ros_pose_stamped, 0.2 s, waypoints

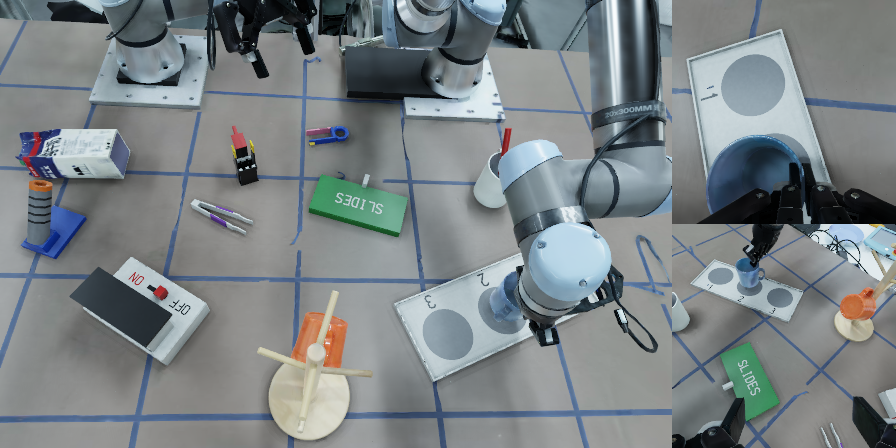R 359 -25 336, 48 39 -79, 71 -70 8, 88. L 643 388 88, -13 33 -94, 99 12 -9, 6. Camera 881 -1 772, -51 8 -86, 2 100 8
right_pose: {position: {x: 0.3590, y: -0.0250, z: 0.3364}, orientation: {x: -0.867, y: -0.378, z: -0.313, w: 0.089}}
right_gripper: {position: 0.0880}
left_pose: {position: {x: 0.6434, y: 0.3877, z: 0.0877}, orientation: {x: -0.660, y: -0.730, z: -0.080, w: 0.159}}
left_gripper: {position: 0.0058}

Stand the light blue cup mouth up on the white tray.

right_pose: {position: {x: 0.3592, y: -0.0250, z: 0.3364}, orientation: {x: -0.867, y: -0.378, z: -0.313, w: 0.090}}
left_pose: {position: {x: 0.6429, y: 0.3866, z: 0.0796}, orientation: {x: -0.659, y: -0.732, z: -0.071, w: 0.155}}
left_gripper: {position: 0.0003}
